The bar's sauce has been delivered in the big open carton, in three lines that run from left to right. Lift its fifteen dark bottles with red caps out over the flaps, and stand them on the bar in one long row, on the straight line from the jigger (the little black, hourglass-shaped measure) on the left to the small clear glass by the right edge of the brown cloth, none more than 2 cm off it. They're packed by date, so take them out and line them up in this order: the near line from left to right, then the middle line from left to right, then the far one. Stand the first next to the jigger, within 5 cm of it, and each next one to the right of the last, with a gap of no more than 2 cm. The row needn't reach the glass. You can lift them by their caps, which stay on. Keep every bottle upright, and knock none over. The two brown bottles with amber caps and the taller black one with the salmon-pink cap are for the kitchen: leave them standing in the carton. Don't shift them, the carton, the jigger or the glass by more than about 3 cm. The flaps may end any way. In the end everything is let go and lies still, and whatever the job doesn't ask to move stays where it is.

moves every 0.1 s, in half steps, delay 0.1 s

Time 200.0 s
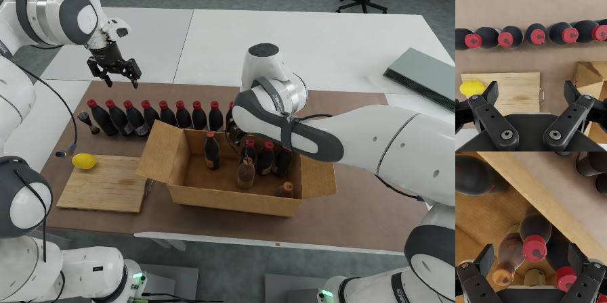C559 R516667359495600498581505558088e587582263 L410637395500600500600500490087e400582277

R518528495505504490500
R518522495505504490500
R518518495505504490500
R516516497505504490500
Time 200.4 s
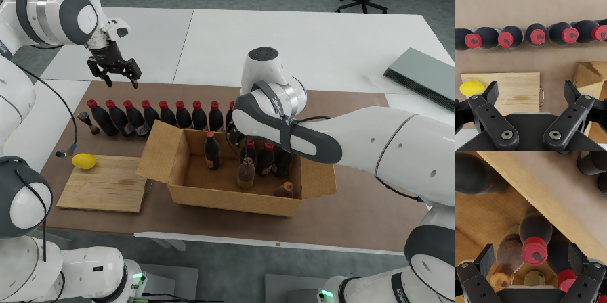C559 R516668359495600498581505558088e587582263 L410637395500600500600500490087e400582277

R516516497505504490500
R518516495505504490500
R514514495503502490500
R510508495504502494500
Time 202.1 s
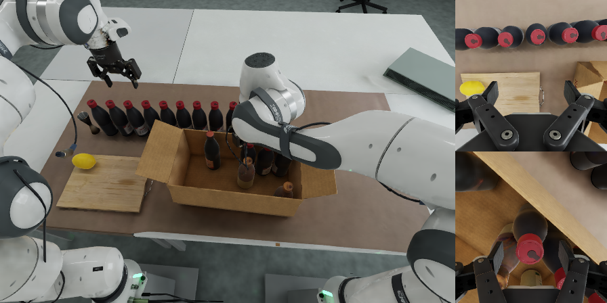C559 R518670358500600500582500557053e587582262 L410637395500600500600500490087e400582277

R498500500500500500460
R498500500500500500460
R498500500498500500469
R498500502498500500469
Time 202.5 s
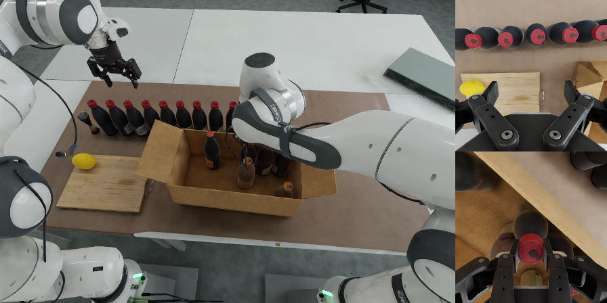C559 R518670358500600500582500557032e587582262 L410637395500600500600500490087e400582277

R498500502498500500469
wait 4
R498484502
R498468502
R498434502
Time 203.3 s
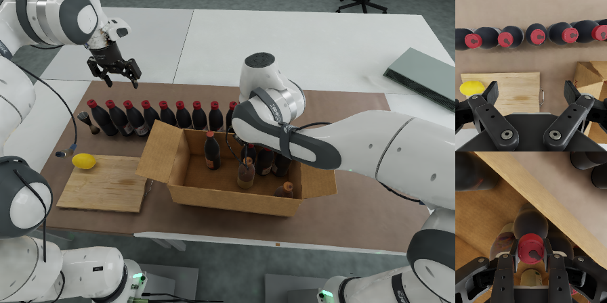C559 R518670358501600499582500557032e587582262 L410637395500600500600500490087e400582277

R496400504
R494364506
R494340504502498504490
R494326502
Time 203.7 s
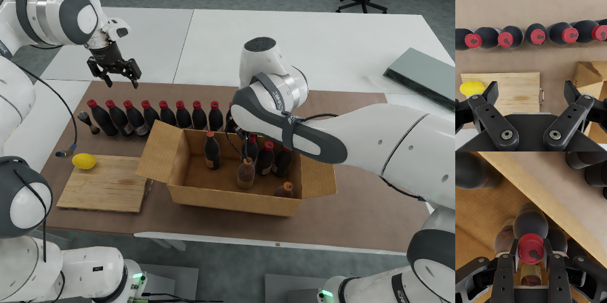C559 R518656359501600498583500556032e587582262 L410637395500600500600500490087e400582277

R496324498502496504490
R492324497502494504490
R488328497502494504490
R486334503502494504490
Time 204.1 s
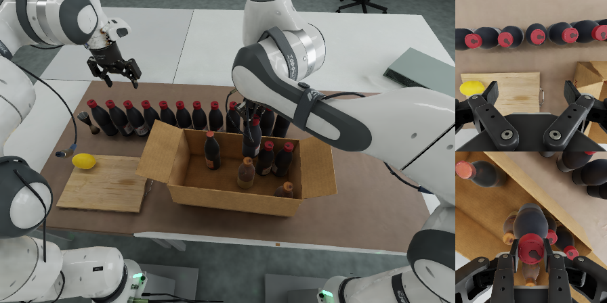C559 R519631357501600499583500556032e586582263 L410637395500600500600500490087e400582277

R487338513502492502490
R510362529502492502490
R533382544502494502490
R554422554500494502490
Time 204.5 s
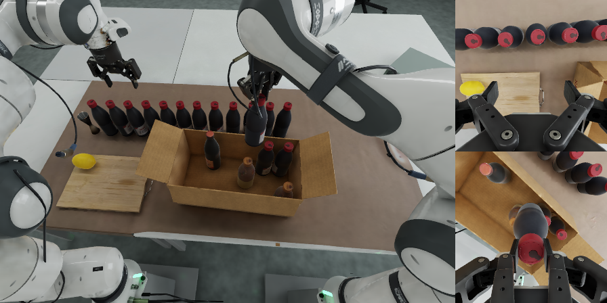C559 R522609357501600499582499557032e584585268 L410637395500600500600500490087e400582277

R570452557500494504490
R580472556502494504490
R561482542502494504490
R563490533502494504490
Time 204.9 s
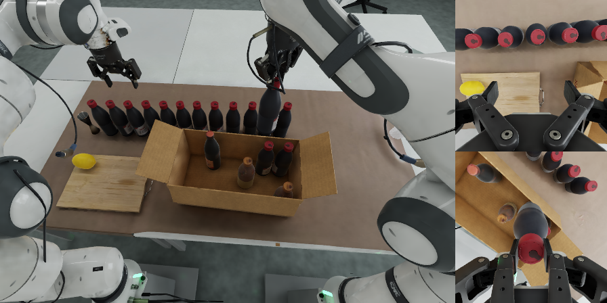C559 R533605364501600499582500558032e584587274 L410637395500600500600500490087e400582277

R564498529502492504490
R575504530502492504490
R560504524502494504490
R562512523502494504490
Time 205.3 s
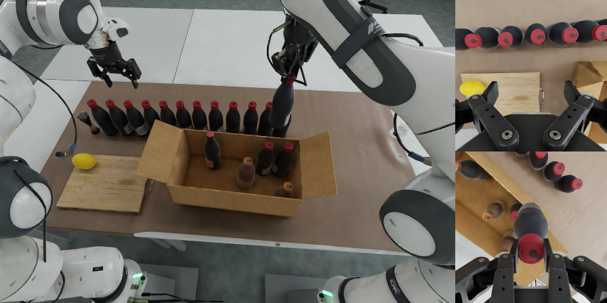C559 R543606370502600498581499559032e587587275 L410637395500600500600500490087e400582277

R562516521504494506490
R570522523504494506490
R557514514504494506490
R557518512503494508490
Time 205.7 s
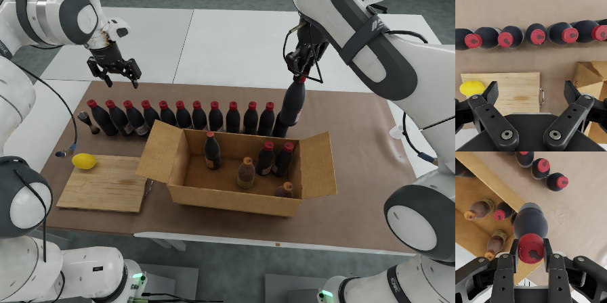C559 R554611375503600498581498559032e589586275 L410637395500600500600500490087e400582277

R557524514503494508490
R562530519505494508490
R547522512505494508490
R547528514503494510490
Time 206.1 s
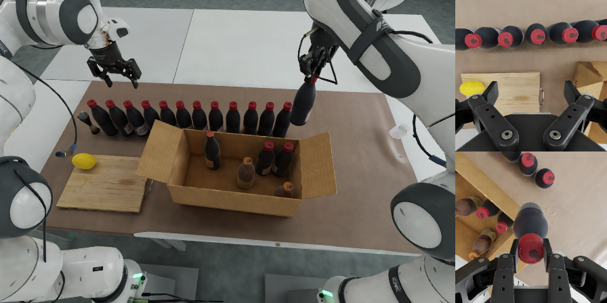C559 R563616380504600498580498560032e592586274 L410637395500600500600500490087e400582277

R547532514503494510490
R554538522505494510490
R541528515505494510490
R541532517505496510490
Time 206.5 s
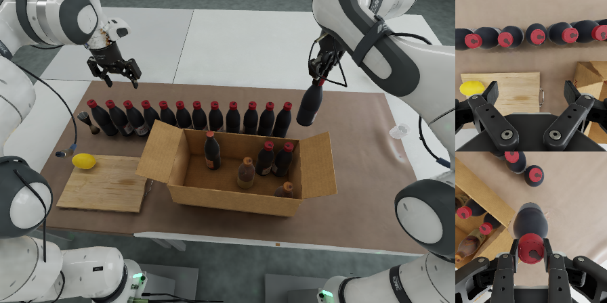C559 R572623385504600498579498561032e594586275 L410637395500600500600500490087e400582277

R540536519505494508490
R544544525505494508490
R531534518505494508490
R530540524505496510490
